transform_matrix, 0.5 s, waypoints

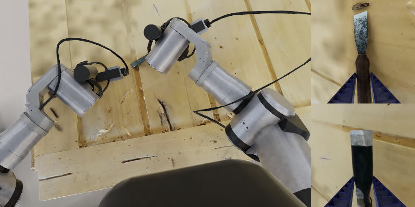R 603 -157 64, 57 -27 -78, -81 -35 -47, 34. L 525 139 29, 48 -9 -87, -88 -11 -47, 28. Camera 138 -3 805, 32 -6 -94, -18 -98 0
right matrix: 0.143 -0.812 0.566 0.603 -0.898 -0.347 -0.271 -0.157 0.416 -0.470 -0.778 0.064; gripper: 0.034
left matrix: 0.051 -0.875 0.481 0.525 -0.990 -0.108 -0.092 0.139 0.132 -0.472 -0.872 0.029; gripper: 0.028

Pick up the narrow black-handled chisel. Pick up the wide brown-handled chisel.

right matrix: 0.155 -0.813 0.562 0.596 -0.899 -0.352 -0.261 -0.159 0.410 -0.464 -0.785 0.063; gripper: 0.000
left matrix: 0.049 -0.876 0.479 0.520 -0.990 -0.108 -0.095 0.137 0.135 -0.470 -0.872 0.027; gripper: 0.000
